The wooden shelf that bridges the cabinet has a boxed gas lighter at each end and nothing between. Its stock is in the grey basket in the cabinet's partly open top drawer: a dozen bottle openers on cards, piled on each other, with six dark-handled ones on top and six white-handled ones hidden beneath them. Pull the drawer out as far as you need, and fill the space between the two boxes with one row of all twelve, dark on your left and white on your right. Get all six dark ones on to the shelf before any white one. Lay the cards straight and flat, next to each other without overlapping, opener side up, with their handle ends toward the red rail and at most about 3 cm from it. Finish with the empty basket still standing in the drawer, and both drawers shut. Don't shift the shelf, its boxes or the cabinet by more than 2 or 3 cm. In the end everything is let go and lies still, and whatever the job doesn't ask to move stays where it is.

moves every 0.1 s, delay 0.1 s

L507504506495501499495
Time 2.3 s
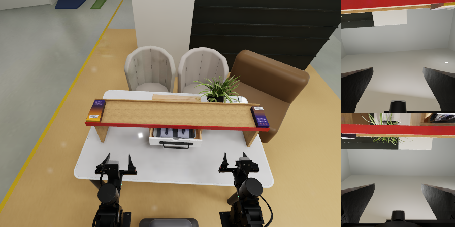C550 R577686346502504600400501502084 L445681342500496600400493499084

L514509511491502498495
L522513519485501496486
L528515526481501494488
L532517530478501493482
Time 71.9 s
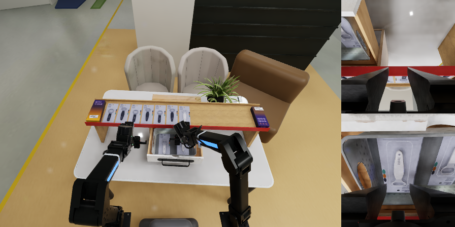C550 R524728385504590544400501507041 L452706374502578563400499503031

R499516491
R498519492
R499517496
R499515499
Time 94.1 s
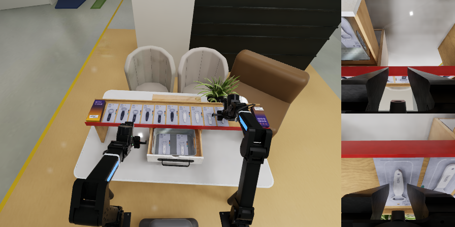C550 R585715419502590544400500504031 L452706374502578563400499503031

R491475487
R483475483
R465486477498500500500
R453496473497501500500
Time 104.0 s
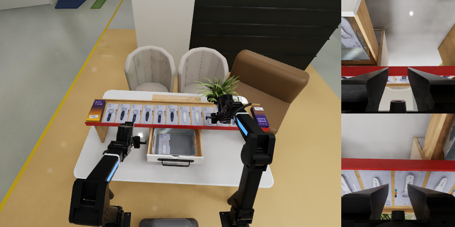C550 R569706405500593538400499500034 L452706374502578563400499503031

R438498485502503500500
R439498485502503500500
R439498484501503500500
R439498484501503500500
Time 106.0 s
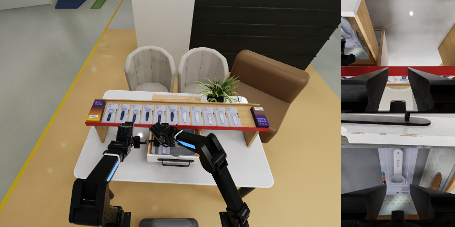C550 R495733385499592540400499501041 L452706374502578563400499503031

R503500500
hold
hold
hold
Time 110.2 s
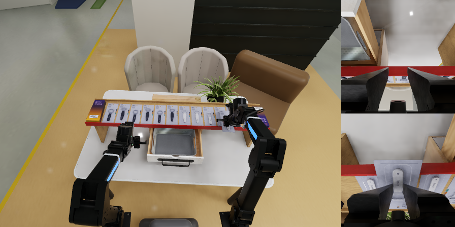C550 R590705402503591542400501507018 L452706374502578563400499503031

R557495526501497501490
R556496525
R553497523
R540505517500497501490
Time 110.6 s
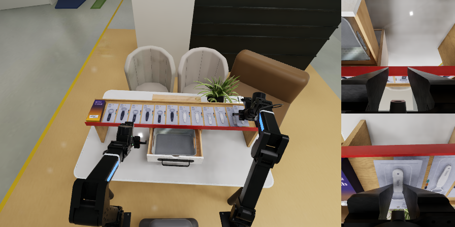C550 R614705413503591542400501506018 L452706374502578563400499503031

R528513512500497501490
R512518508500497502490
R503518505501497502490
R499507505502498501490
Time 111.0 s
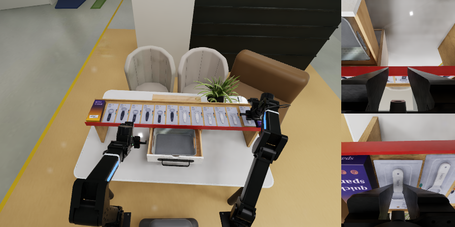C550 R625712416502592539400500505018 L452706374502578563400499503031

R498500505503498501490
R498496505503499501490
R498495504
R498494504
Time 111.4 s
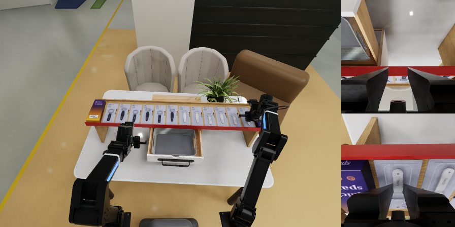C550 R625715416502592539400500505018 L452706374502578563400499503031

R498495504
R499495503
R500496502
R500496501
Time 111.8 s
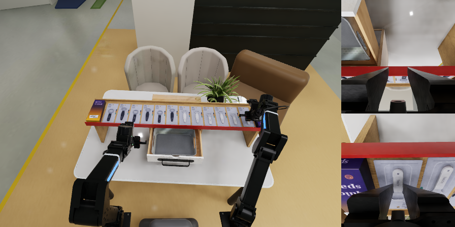C550 R624714417501591541400499504018 L452706374502578563400499503031

R500497501
hold
hold
hold
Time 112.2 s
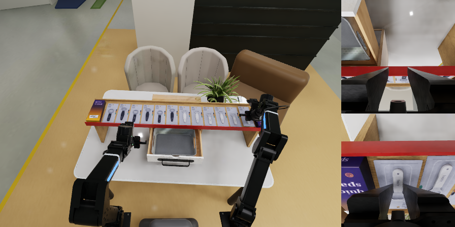C550 R624714417501591541400499504018 L452706374502578563400499503031

R501504498 L505505493502500499500
R502508496501499499490 L509511486504500499500
R501507497500499499515 L518521474508500499490
R500504499500500500515 L523526467512500500490
R500494496500500500512 L527530464514500499486
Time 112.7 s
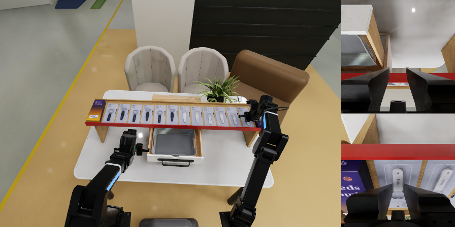C550 R624715417501591542400499503024 L457713366504574567400500505025

R500486493 L528530466516499498490
R495479483500500500505 L531530478514498498491
R490476475 L533528490512497498495
R480483465503500500513 L531523506509497497500
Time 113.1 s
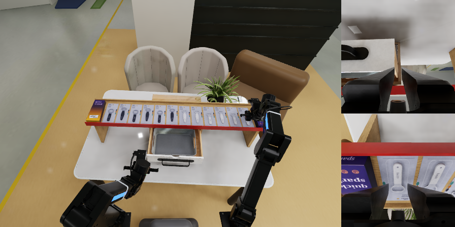C550 R623708413501590544400500503034 L469728352505565576400498508011

R473493457505500500511 L528520515506497497500
R468498453507500500518 L519509522504497497500
R466497454509500500513 L510501523503498498500
R465496454510500500519 L502499521502498499500
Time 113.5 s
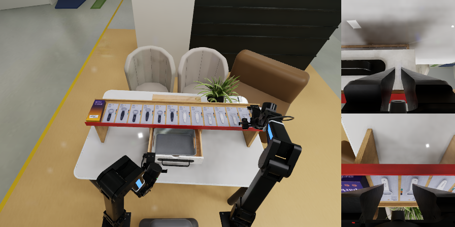C550 R613704395501587549400500503054 L479735357505561579400499506009

R466496454510501500513 L501500518
R469497457508501500516 L501499525505500500500
R473498461507501500511 L501496535509500500500
R480500471505501500510 L502493544513500499500
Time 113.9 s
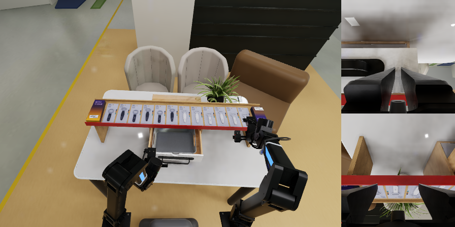C550 R601701376501580560400500503076 L479737365504559580400500505009

R486500479503501500505 L503491548514500499500
R494501489 L504491549515500499500
R499503495 L504491548515500499500
R501504498 L504490547515501499500
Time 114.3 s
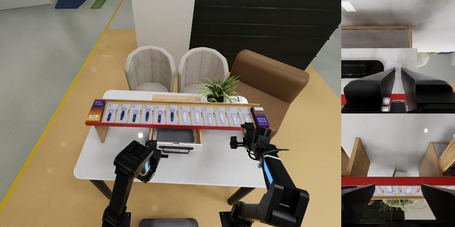C550 R596700370501577563400499502083 L480736382504547588400499505009

R501504498 L504490547514501499500
R501504498 L504490545514501499500
R501503498 L504491543513501499500
R500503498 L503492534511501499500
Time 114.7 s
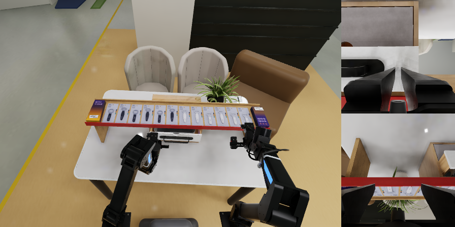C550 R596701370501577563400500503083 L481735400504533594400499505009

R500502498 L502493526509501499500
L501495518506500500500
L501496514504500500500
L500497511
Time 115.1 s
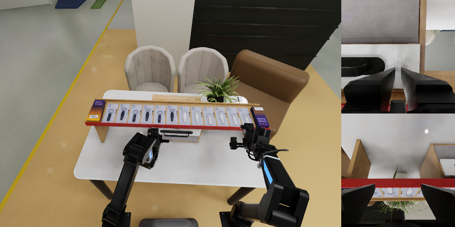C550 R596701369502578563400500503083 L482734409505524597400499505009

L499499509
L499500509
L500500509
L499500506
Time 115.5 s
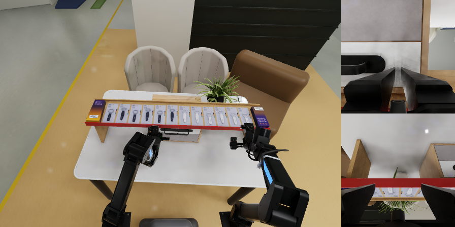C550 R596701369502578563400500503083 L482733412505523597400500505009

L499500504
L497499495
L495498487
L490496472500500500507
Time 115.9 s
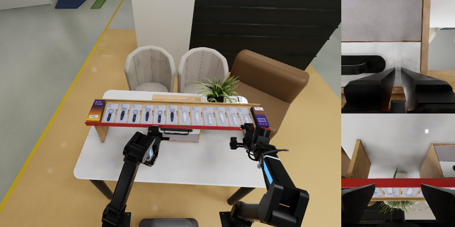C550 R596701369502578563400500503083 L481733411505523597400500505009

L486494462499500500507
L476487459498500500534
L468482460496500500531
L464481468495500500540
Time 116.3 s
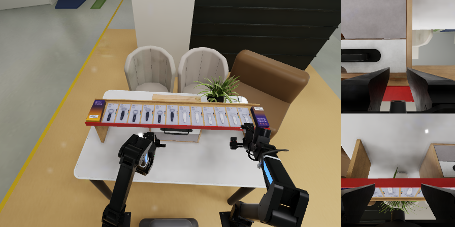C550 R596701369502578563400500503083 L474730397505526596400499506035

L466485473495500500529
L476493479495501500528
L484497485495501501516
L493500492497501501507
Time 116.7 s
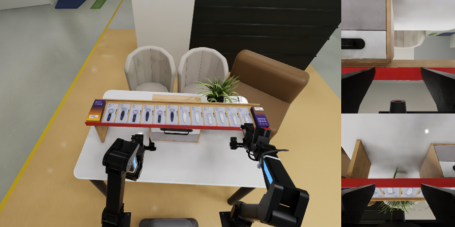C550 R596701369502578563400500503083 L462723388504530595400500504079

L497502496
L500504497
L500503497
L499503497
L500503498
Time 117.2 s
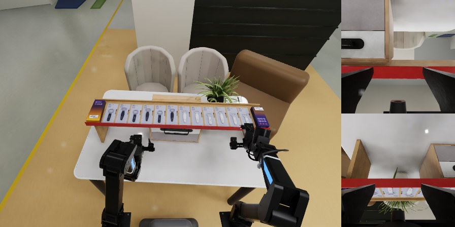C550 R596701369502578563400500503083 L461722387504532595400500505083

L500502499
hold
hold
hold
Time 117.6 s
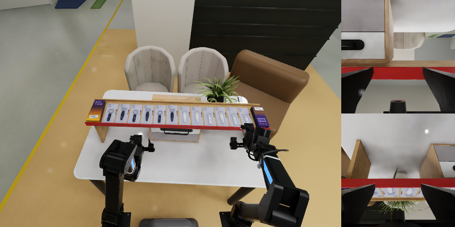C550 R596701369502578563400500503083 L461723386504532595400500505083

hold
hold
hold
hold
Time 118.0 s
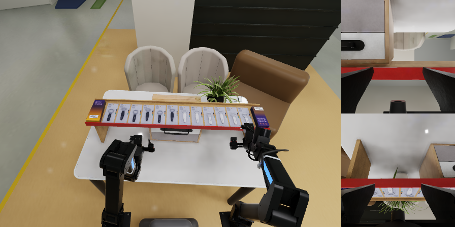C550 R596701369502578563400500503083 L461723386504532595400500505083

hold
hold
hold
hold
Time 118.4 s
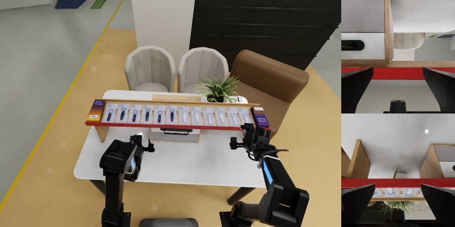C550 R596701369502578563400500503083 L461723386504532595400500505083

done
